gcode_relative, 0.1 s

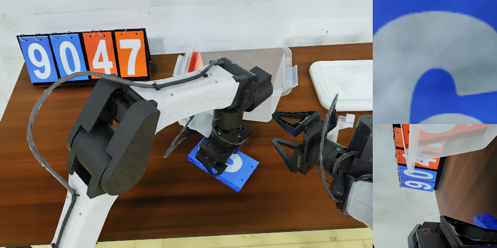R 307 -179 152, 73 65 -22, -18 -12 -98, 73. L 285 -64 65, -3 1 -100, 82 -57 -3, 76. Camera -118 -8 700, 63 3 -78, 2 -100 -3

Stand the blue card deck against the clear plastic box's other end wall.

T1 G91 G1 X-1.0 Y11.0 Z-1.8 A0.2 B-1.2 C0.9 S72.6
T2 G91 G1 X5.7 Y13.7 Z1.8 A-0.2 B0.2 C1.8 S63.1
